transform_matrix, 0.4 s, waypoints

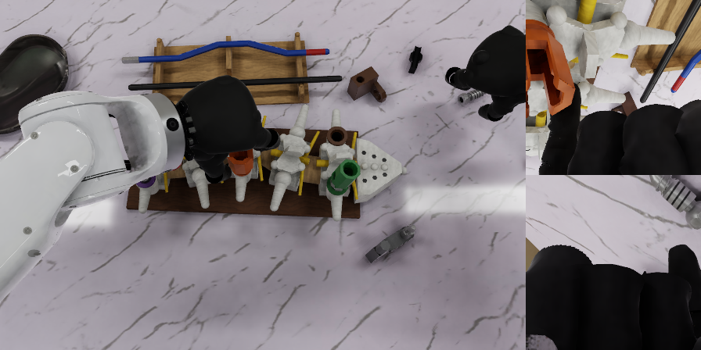R 523 -307 46, -2 5 -100, -91 -41 0, 32, tips -20 -119 209, -10 -158 202, -24 -125 103, -9 -127 94, 10 -120 89. L 408 44 102, -14 -9 -99, 69 -73 -3, 41, tips -13 133 200, -5 178 193, -15 136 94, 0 136 82, 16 127 79. Camera 151 -2 700, 35 2 -93, 0 -100 -2
right matrix: 0.405 -0.914 -0.021 0.523 -0.913 -0.406 0.049 -0.307 -0.053 -0.001 -0.999 0.046; gripper: 0.032; thumb: -0.020 -0.119 0.209; index: -0.010 -0.158 0.202; middle: -0.024 -0.125 0.103; ring: -0.009 -0.127 0.094; little: 0.010 -0.120 0.089
left matrix: 0.711 0.688 -0.144 0.408 0.682 -0.725 -0.094 0.044 -0.169 -0.031 -0.985 0.102; gripper: 0.041; thumb: -0.013 0.133 0.200; index: -0.005 0.178 0.193; middle: -0.015 0.136 0.094; ring: 0.000 0.136 0.082; little: 0.016 0.127 0.079

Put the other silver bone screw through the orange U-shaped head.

right matrix: 0.422 -0.905 -0.051 0.537 -0.904 -0.425 0.055 -0.302 -0.071 0.023 -0.997 0.024; gripper: 0.031
left matrix: 0.639 0.727 -0.252 0.412 0.711 -0.683 -0.167 0.055 -0.294 -0.072 -0.953 0.145; gripper: 0.045; thumb: -0.013 0.134 0.200; index: -0.005 0.177 0.193
